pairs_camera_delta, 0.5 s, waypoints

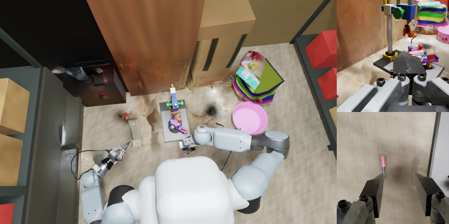R 118 236 1360, -21 38 90, -29 -91 31, 38. L -233 182 1221, 67 -66 34, 74 63 -24, 0. Camera 1493, -1 -34 -94

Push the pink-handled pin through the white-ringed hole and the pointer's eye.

R: position x=-25 y=+31 z=+10 rotation rx=-1.8 ry=-1.0 rz=-0.6 grip=-1 | L: position x=+0 y=+0 z=+0 rotation rx=-0.1 ry=+0.0 rz=+0.0
